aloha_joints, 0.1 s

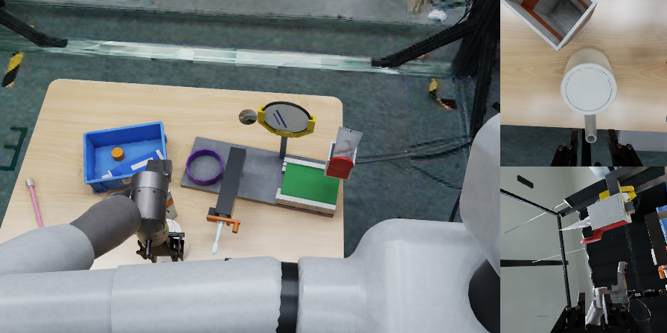R joints -8 28 -43 -68 103 36 64, 274 -26 170, 49 79 38, -18 51 -84, 22. L joints -84 98 126 -117 -113 44 34, 195 426 112, 1 0 -100, 10 -100 0, 36. Camera -147 225 1115, 49 4 -87, 8 -100 0
[-1.473, 1.716, 2.201, -2.050, -1.967, 0.766, 0.600, 0.51, -0.145, 0.484, -0.749, -1.182, 1.796, 0.628, 1.119, 0.31]

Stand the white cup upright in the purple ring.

[-1.456, 1.672, 2.233, -2.013, -1.956, 0.725, 0.575, 0.52, -0.145, 0.484, -0.749, -1.182, 1.796, 0.628, 1.119, 0.31]
